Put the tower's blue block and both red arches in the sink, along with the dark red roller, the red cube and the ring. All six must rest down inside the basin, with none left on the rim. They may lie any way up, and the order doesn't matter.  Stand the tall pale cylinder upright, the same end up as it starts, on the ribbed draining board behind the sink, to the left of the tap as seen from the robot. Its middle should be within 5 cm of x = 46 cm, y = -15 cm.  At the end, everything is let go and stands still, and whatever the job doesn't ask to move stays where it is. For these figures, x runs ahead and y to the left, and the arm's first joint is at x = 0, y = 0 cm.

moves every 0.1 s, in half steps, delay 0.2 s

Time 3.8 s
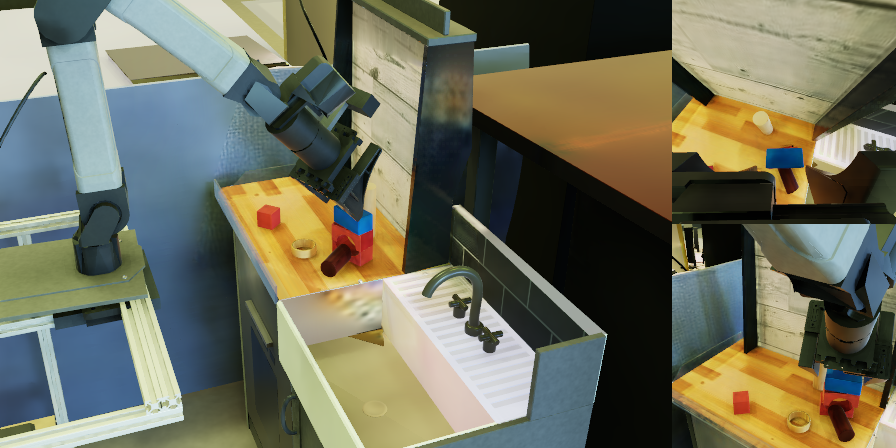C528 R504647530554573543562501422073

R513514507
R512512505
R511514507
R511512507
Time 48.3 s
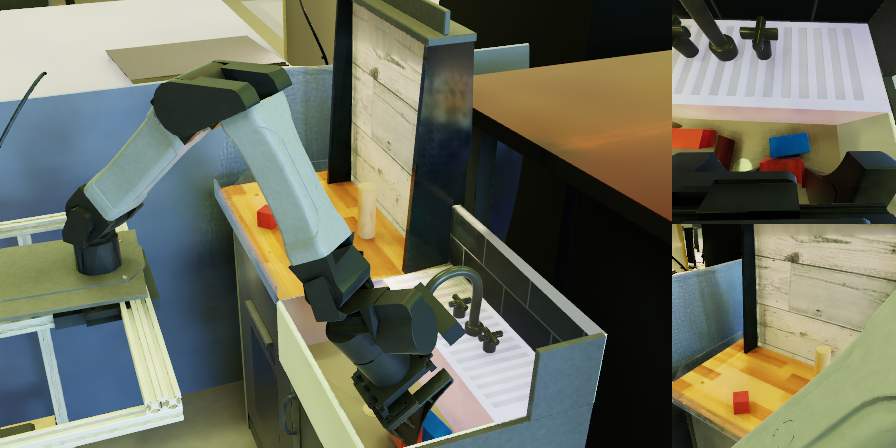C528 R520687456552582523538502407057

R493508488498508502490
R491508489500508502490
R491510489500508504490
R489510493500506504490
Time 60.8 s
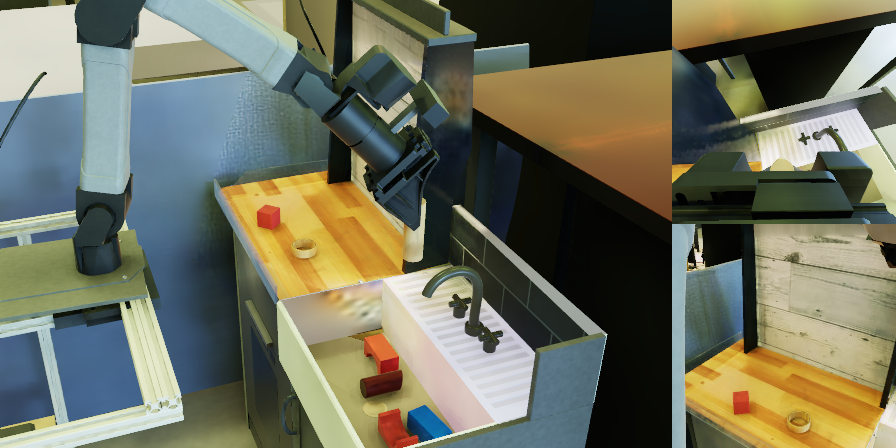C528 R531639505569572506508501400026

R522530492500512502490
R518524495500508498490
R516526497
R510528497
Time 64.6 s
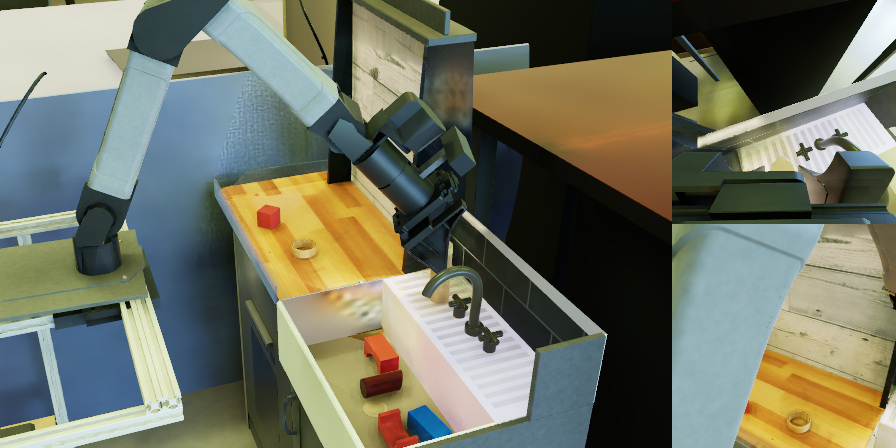C528 R537653504568573500500500400050

R418372508501492490500
R403394515502484500500
R406428525500474506500
R414450534500466506500
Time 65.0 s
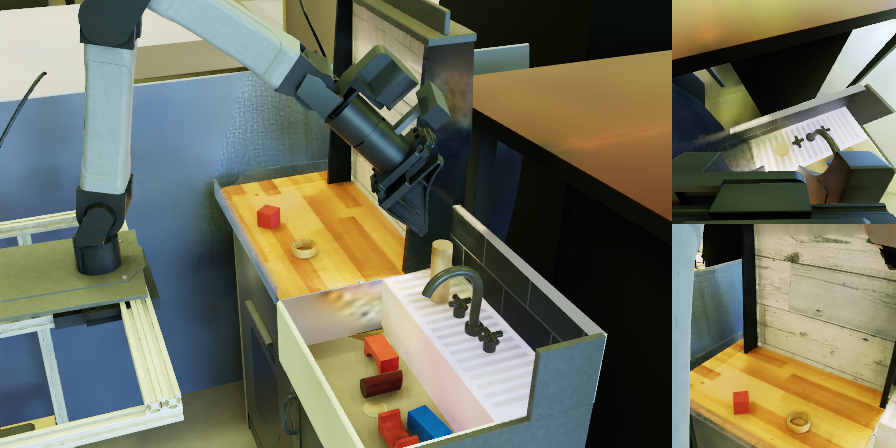C528 R525634503570571500501500400050

R424466537500464506500
R425486545499460508512
R425496551499458510512
R439500546499462508505
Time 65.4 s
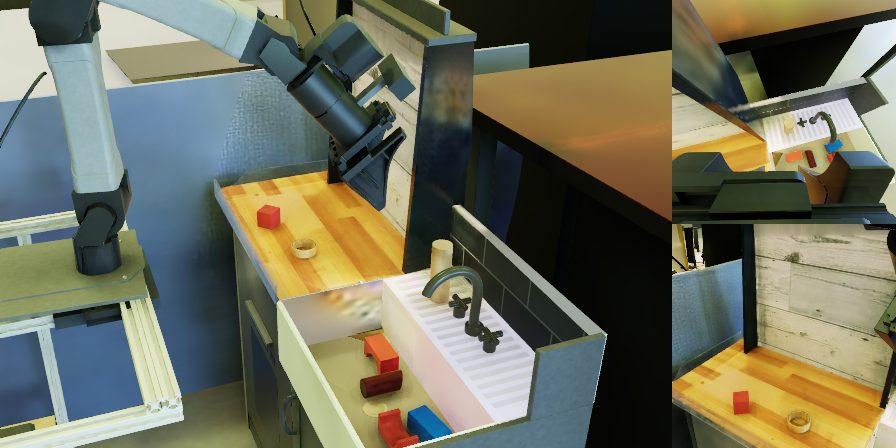C528 R512629507564576509514500401056

R441508548499460508500
R439512550499458508500
R447510544498464506500
R449510546499462508500
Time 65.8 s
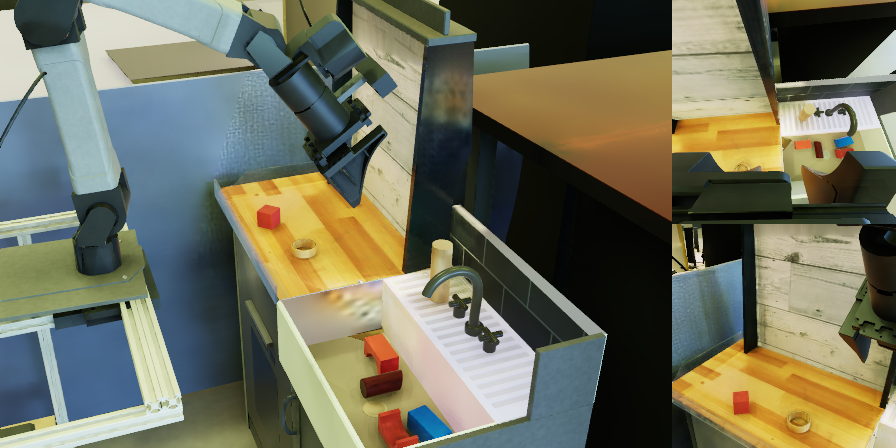C528 R502632515555582518531500405061

R446514552497460508500
R453510543496466506500
R453514547496464506500
R452516552495462508500
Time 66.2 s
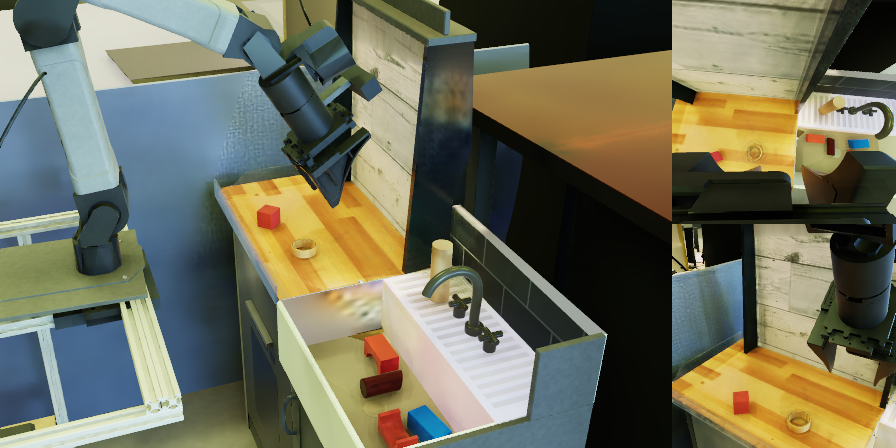C528 R494636522544586525547501412061

R457512543497468508500
R457520545495468510500
R455528551491464511500
R461528545493468511500
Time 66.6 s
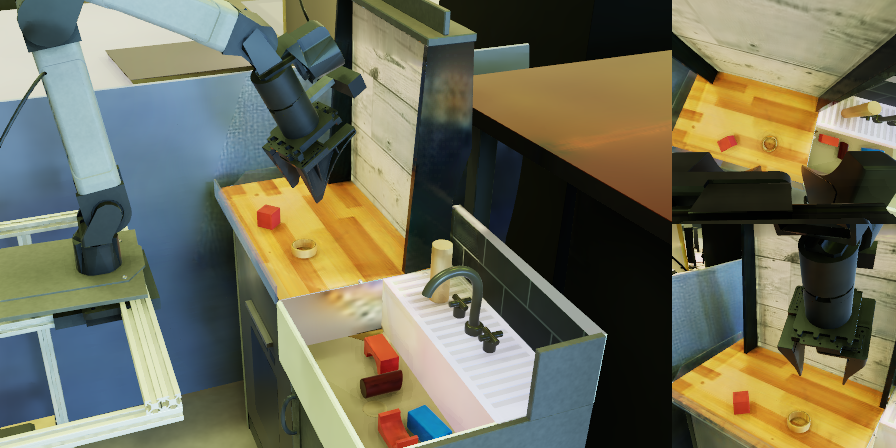C528 R489638529537589528560501420061

R463528547491468511500
R463530551489468511500
R467524548491470509500
R476518552490472505500
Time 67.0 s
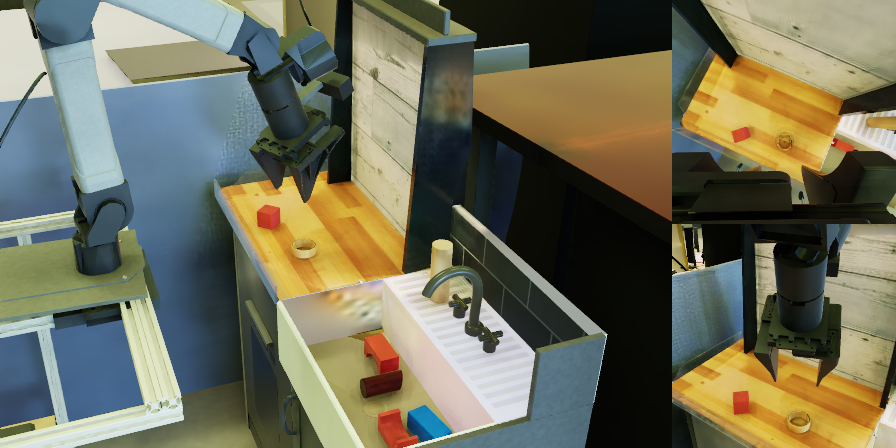C528 R481643538524593529573502432061

R482512557490472501500
R482514563490472501500
R486510557494476500500
R493504547496482498500
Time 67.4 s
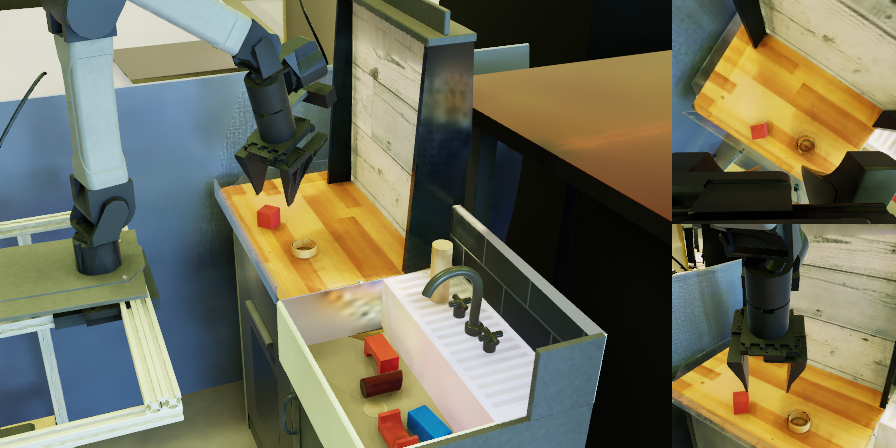C528 R475649547514596526583503444061

R497500540498486496500
R500498534498488496500
R502498530498492496500
R504496528500494496500
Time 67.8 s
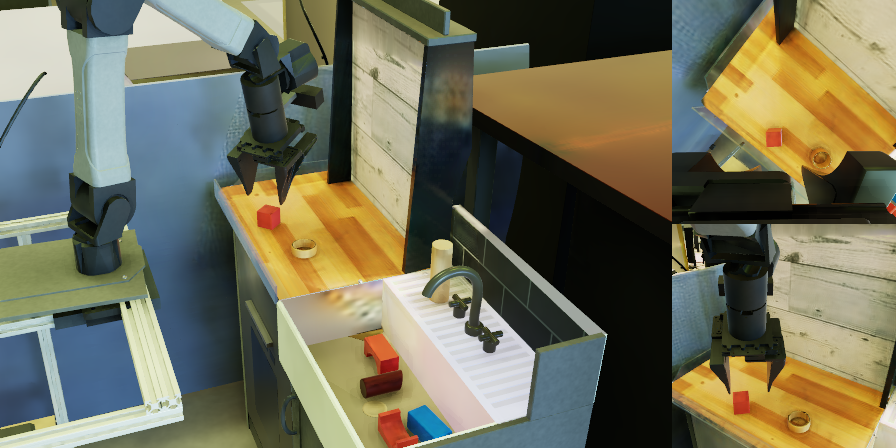C528 R471652553510597523588502452061

R504494526500494498500
R506492526
R506494526502496498500
R502494524502494498500
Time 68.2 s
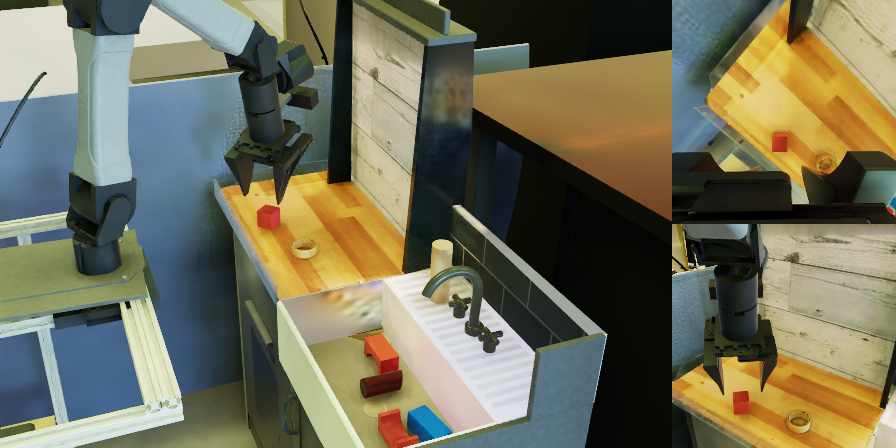C528 R471653555509597522589502455061

R503492520
R507490516
R511488513
R511488513
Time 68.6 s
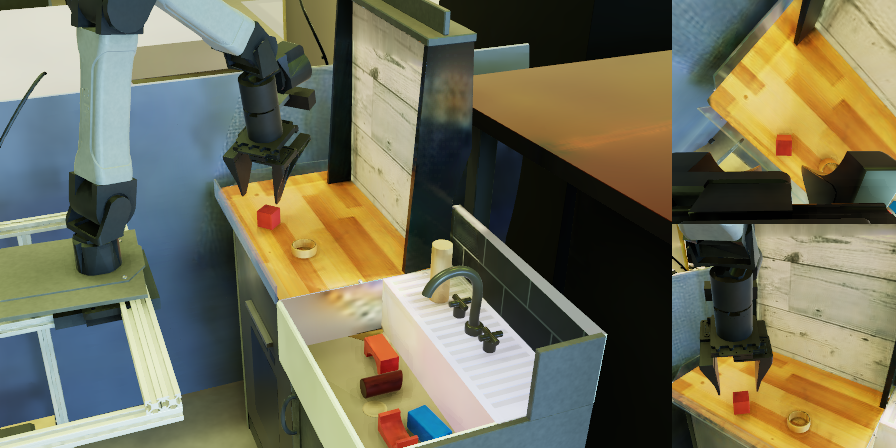C528 R470654557508597521590502457061

R511488513
R509488511
R507490510
R502494506
R502496504
